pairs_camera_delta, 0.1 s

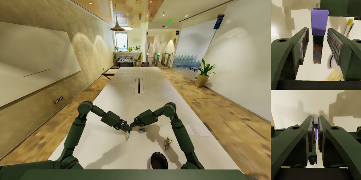R -25 286 614, -70 54 47, 70 66 28, 6. L -54 307 582, 71 63 33, 70 -55 -46, 31. Base. Camera 646, 0 -85 -52

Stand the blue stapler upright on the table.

R: grip=-6 | L: position x=+1 y=+2 z=+0 rotation rx=+0.1 ry=+0.0 rz=+0.0 grip=-31 | base forward=+0 left=+0 turn_left=+0.0
